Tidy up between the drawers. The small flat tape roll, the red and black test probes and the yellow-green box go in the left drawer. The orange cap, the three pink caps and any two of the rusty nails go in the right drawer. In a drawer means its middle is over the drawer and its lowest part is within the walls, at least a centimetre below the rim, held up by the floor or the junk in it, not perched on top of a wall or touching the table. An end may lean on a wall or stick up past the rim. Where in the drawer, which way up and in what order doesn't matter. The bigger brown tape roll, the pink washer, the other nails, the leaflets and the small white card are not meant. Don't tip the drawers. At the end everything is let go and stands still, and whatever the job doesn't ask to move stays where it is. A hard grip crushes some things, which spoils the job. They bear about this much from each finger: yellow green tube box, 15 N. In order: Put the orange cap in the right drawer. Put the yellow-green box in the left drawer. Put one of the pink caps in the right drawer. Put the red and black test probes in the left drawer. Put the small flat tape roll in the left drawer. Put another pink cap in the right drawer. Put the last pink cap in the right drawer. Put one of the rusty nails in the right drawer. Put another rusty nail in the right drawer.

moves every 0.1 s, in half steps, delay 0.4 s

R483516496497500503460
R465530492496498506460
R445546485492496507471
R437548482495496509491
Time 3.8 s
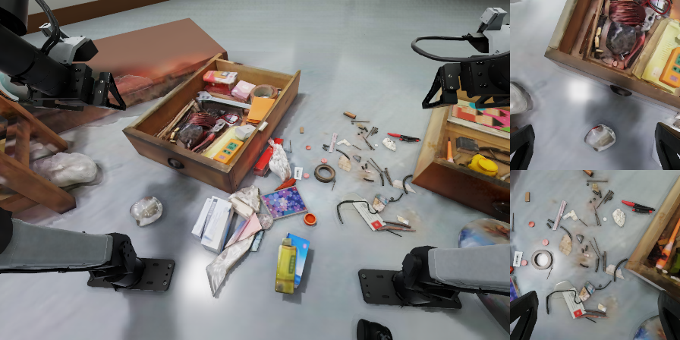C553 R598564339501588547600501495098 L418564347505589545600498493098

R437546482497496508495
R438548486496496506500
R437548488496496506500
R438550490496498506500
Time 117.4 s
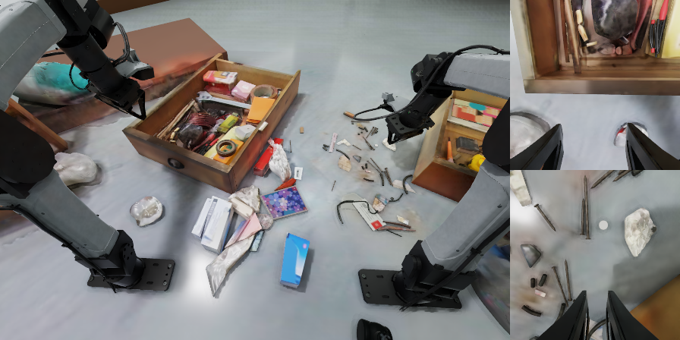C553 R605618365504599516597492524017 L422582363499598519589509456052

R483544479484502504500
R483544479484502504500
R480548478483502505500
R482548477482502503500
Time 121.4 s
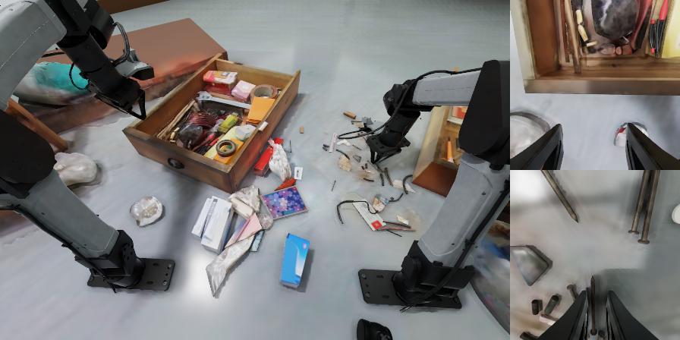C553 R598636360500600499596500528017 L422582363499598519589509456052

R497504499498500501495
R499504498498500501495
R499504498
R499504498
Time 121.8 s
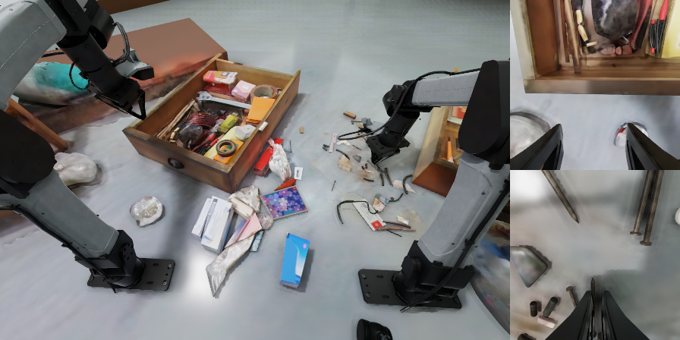C553 R598636360500600499596500529009 L422582363499598519589509456052

R499504498
R499504498
R499504498498500501506
R499504498
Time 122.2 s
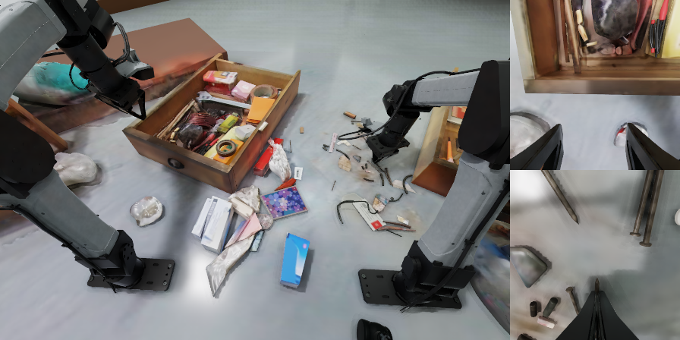C553 R598636360500600499596500529003 L422582363499598519589509456052

R499490503502500499500
R500476506508500499500
R501448513516500498500
R502420516525500497500
R502422516525500497500
R502428516522500496500
R503448512516500498500
R501462508512500497500
R501464508512500497500
R501464508512500497500
R503466507510500498500
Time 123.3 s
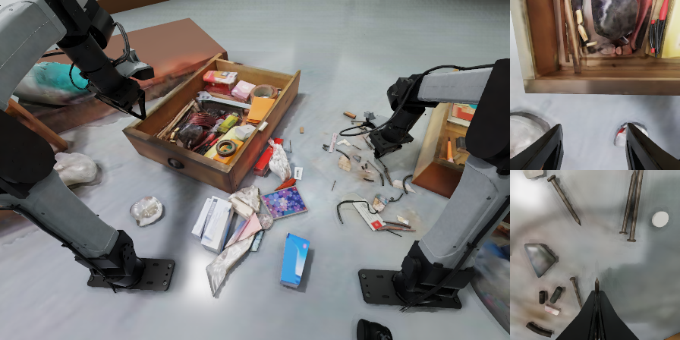C553 R598631362501600505596498529003 L422582363499598519589509456052

R502474506507500497500
R501488504
hold
hold
hold
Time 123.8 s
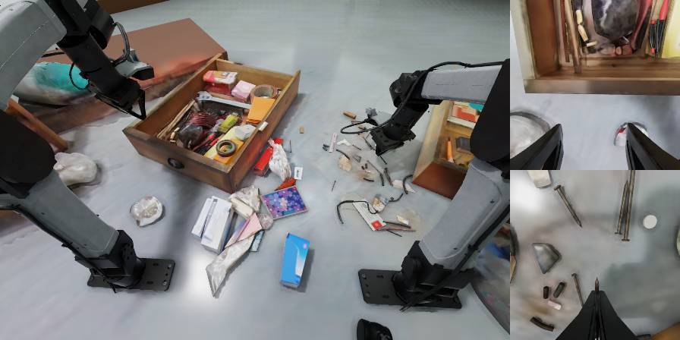C553 R598627362501600509596496529003 L422582363499598519589509456052

hold
R517482504504500499500
R530464510506500498500
R554428517511504496500
R576400524517506493500
R591388522519508493500
R593390517516508492500
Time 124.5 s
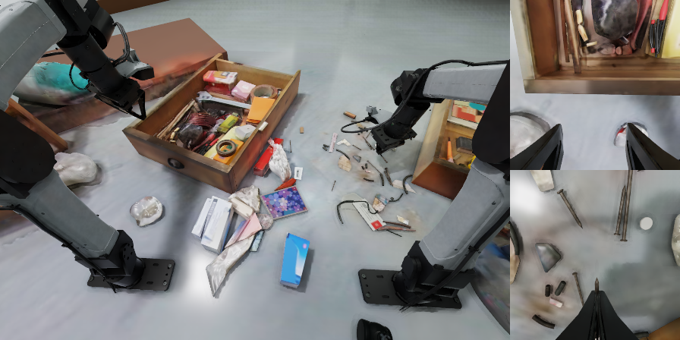C553 R598626363501600510596496529003 L422582363499598519589509456052

R596406514514506492500
R600422514512506491500
R598454515507504491500
R594482519503504492500
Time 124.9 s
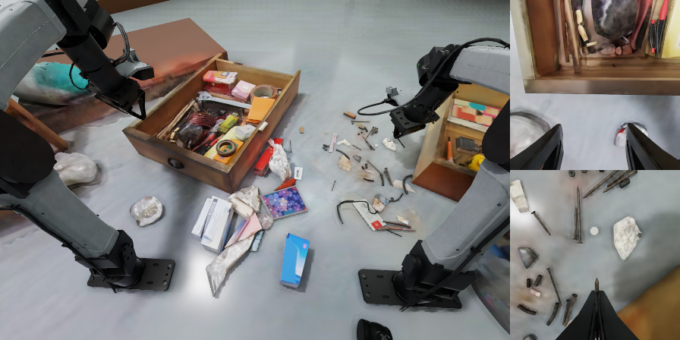C553 R610612368505598520596490525003 L422582363499598519589509456052

R585508518500502494500
R585520520499504496500
R591518524502504495500
R595516527505504491500
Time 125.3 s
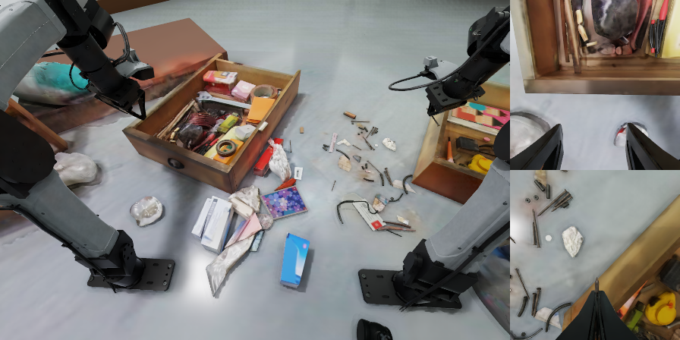C553 R626596372513595530597481518003 L422582363499598519589509456052

R595520527505504491500
R594522532507504491500
R598524536509506490500
R598532535511506489500
